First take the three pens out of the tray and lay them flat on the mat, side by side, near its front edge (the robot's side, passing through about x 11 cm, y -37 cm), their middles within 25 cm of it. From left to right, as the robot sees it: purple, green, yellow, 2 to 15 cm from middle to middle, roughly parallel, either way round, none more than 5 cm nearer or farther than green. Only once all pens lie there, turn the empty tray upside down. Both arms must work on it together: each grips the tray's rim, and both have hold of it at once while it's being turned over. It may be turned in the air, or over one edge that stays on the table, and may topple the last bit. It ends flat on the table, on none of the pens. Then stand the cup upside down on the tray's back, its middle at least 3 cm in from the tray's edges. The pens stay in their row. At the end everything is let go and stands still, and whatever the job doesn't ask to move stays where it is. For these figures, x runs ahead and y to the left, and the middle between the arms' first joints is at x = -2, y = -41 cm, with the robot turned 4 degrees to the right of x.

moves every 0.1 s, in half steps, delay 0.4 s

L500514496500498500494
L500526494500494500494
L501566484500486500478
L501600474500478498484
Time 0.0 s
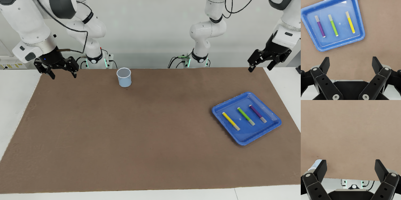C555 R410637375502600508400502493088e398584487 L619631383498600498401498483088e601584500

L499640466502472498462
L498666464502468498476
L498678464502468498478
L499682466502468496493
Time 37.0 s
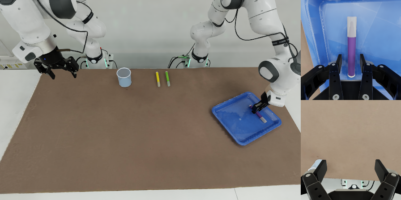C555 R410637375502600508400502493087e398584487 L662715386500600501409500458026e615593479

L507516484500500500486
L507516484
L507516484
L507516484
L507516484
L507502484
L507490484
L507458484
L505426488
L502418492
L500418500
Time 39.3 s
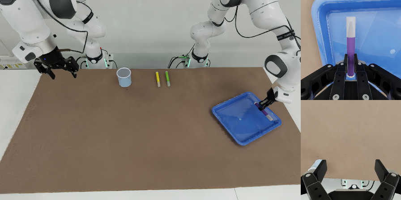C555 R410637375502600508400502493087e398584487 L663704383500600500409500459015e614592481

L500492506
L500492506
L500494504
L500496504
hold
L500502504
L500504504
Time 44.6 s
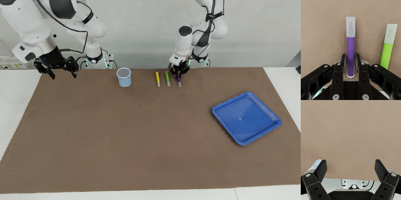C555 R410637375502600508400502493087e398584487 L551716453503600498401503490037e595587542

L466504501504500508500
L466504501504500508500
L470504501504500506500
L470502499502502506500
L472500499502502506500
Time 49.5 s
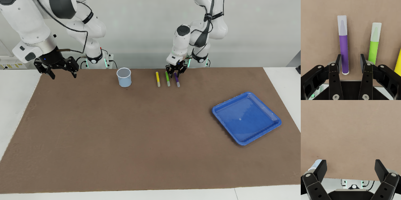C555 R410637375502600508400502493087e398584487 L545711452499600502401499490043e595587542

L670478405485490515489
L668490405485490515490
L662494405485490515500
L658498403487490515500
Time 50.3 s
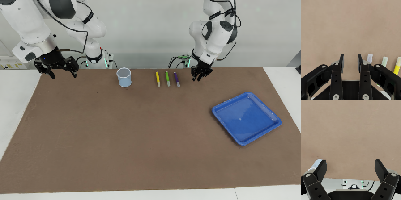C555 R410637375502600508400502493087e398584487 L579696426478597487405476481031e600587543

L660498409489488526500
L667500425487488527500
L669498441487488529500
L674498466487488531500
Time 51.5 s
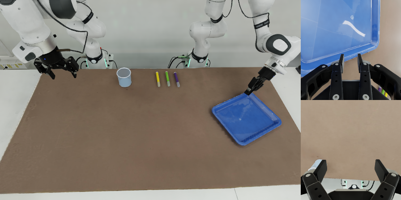C555 R410637375502600508400502493087e398584487 L650697405445572458432432473031e614585503

L627542564487490531500
L577564531491496522500
L532578503495500514500
L491566480498504506500
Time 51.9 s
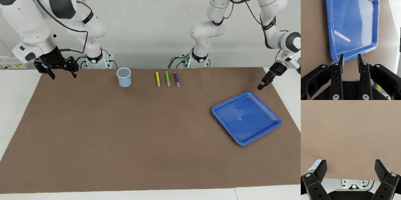C555 R410637375502600508400502493087e398584487 L672698417438557446447419475031e623591491

L469542467498504504500
L473512475
L485494485
L494486498
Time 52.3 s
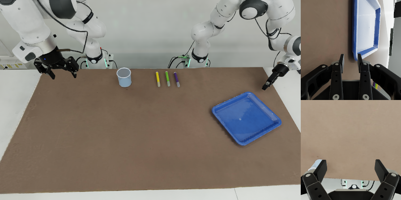C555 R410637375502600508400502493087e398584487 L681710421435550443455414475031e633599479

L498484504
L500484504
L500484504
L500484504
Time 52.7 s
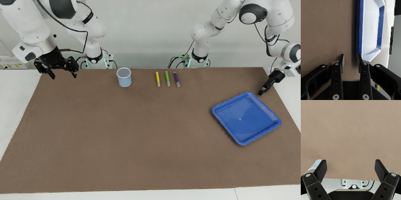C555 R410637375502600508400502493087e398584487 L678713417434550444455414476031e633602476

L500484504
L500484506
L498484506
L498484506
L498484506
L498484506
L498484506
L498486506
L498488506
L496492506
L496496506
L494500506
L494500506
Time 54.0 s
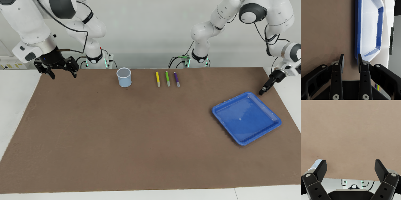C555 R410637375502600508400502493087e398584487 L678712416434549443455414477031e633601476

L494500506
L496500506
L496500506
L496500506
L496498504
L496498504
L496498504
L498500504
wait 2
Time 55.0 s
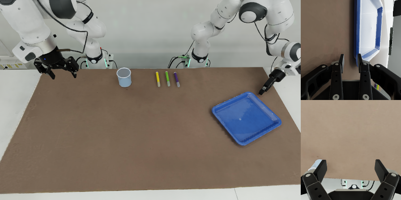C555 R410637375502600508400502493087e398584487 L678711417434549443456413477031e633601477

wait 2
L492502498
L486504491
L475506479
L463510468
L458510460
L456508458
L458504460
L464500464
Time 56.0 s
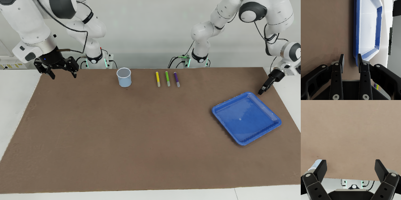C555 R410637375502600508400502493087e398584487 L676712416434549443456413477031e632600477

L473498473
L479498477
L481498479
L481498477
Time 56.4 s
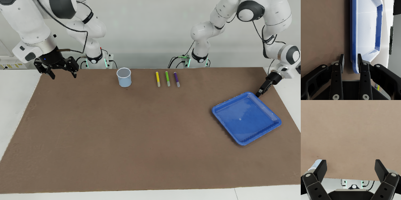C555 R410637375502600508400502493087e398584487 L670713411434549443455414478031e630599477

L481498477
L481498475
L481498475
L485500479502496502469
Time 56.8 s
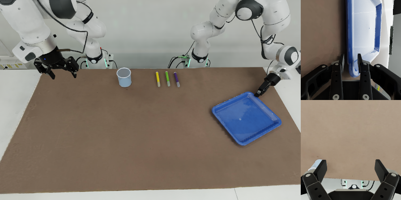C555 R410637375502600508400502493087e398584487 L668713410434549443454414479031e629599477

L489500483504496502469
L493498486504496502470
L495496486504496502485
L495496486502498502488
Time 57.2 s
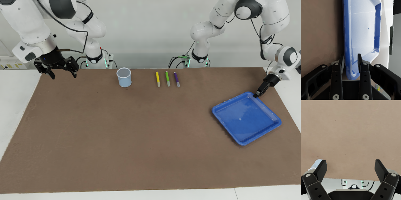C555 R410637375502600508400502493087e398584487 L665713408434549443454414479031e628598477

L495496486502498502488
L495496486502498502488
L495496486
L495496486
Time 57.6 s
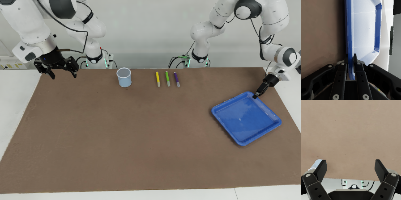C555 R410637375502600508400502493087e398584487 L665713408434549443454414479013e627598477

L497496486
L499498488
L500500492
L502500496
L502500496
L502500496
L502500496
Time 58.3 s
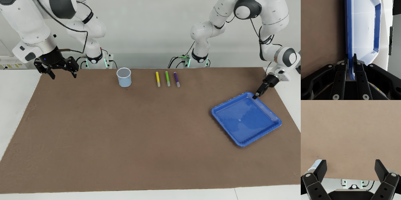C555 R410637375502600508400502493087e398584487 L664713407434549443455413479013e627598477

L502500496
L502500498
hold
hold
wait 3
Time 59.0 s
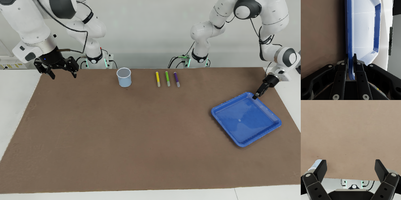C555 R410637375502600508400502493087e398584487 L664713406434549443455413478013e627598477

hold
R510506500500500496500 L502496498
R520512499500500492500 L500492498
R552532498501500482487 L488482493
R582550498501500472487 L476472493500504500490
R614574495500500462475 L450464488500508500490
R634590494500500456487 L427460485500512502490
R644600496500500452477 L391470481500518500490
R646604498502500450488 L367480478500522500490
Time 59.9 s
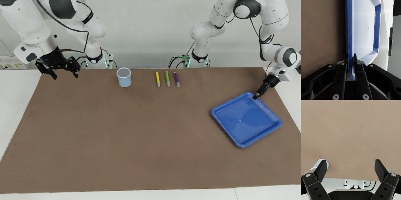C555 R415639375508599508401508493075e398584487 L664711405434549443455414477013e626597478

R644604498500500450480 L351490477500526500490
R642602498500500450490 L345492477500528500490
R640604498500500452481 L349494477500528500490
R638604498500500452489 L355492476500526500490
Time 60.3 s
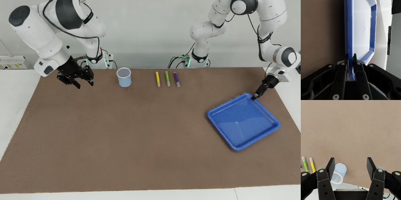C555 R435652374531595509405531494051e399584486 L653707399432549446454413479012e622594481

R638606498500500454490 L357494474498524500490
R636610496500502454500 L357494472498524500490
R634612494500502454500 L359500468498522502490
R632614494500502454500 L361506468498522502490
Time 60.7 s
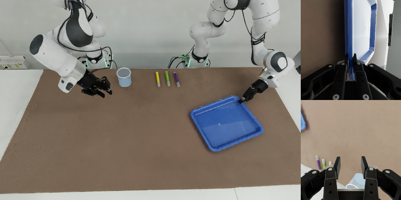C555 R456666373554584510416554495032e401586482 L630707393425549455452414485012e616592482

R628616494500502456500 L381516471498520502490
R624616491500502458500 L399522476498518502490
R608612493499502468500 L427530481498514502490
R596608492499502474500 L449538486500512502490
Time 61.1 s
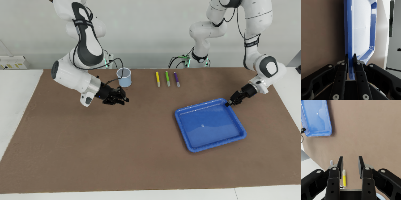C555 R477682373572568510432573495031e403590473 L609707387421550464450414490012e611591482

R581594490497502484500 L470542489500508500490
R569586487496502490500 L486542491498508500490
R561564487496502494500 L494536492498506500490
R557546488 L498532492496508498490
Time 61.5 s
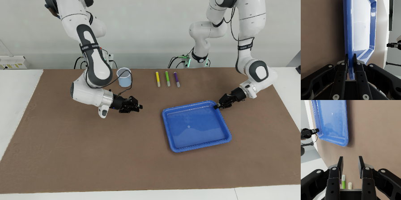C555 R492699374584554510446584496031e406596462 L594708383419549469450413493012e608591481

R549526488 L498528492496508498490
R538516490 L498526492496508498490
R526510491 L498526492496508498490
R518508491 L498526492496508498490
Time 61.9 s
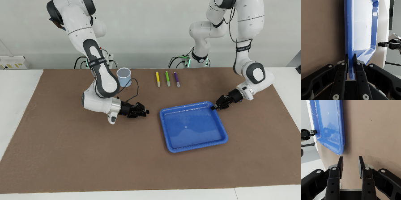C555 R500709374585551511449586496031e409602455 L593709383418549469451413492012e607592479

R514510493 L498526492496508498490
R514510493 L498526492496508498490
R514510493 L498526492496508498490
R514510493 L498522494498506500490
